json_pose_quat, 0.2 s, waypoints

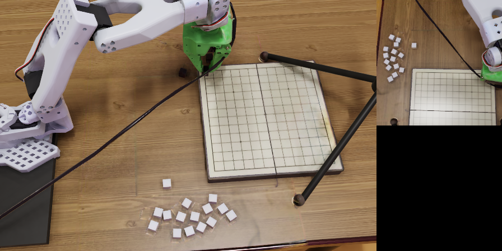R 253 81 42, 2 1 -100, -99 16 -2, 9. Camera 190 -262 526, 4 45 -89, 100 -8 0
{"arm": {"position": [0.253, 0.081, 0.042], "rotation": [0.012, -0.647, 0.763, -0.003], "gripper": 0.009}}

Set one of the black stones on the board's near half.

{"arm": {"position": [0.261, 0.067, 0.046], "rotation": [0.012, -0.664, 0.748, -0.004], "gripper": 0.000}}
